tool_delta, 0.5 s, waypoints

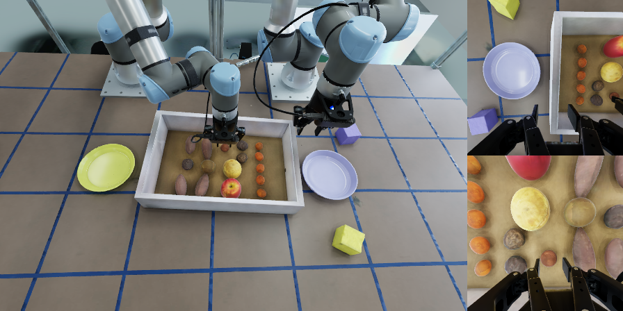R 6 667 440, 0 100 1, -100 0 3, 44. L 259 516 395, 0 100 0, -100 0 3, 53. Camera 708, 5 86 50, 100 -6 0

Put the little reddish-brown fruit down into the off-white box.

R500498372500501499499 L500500501500500500499
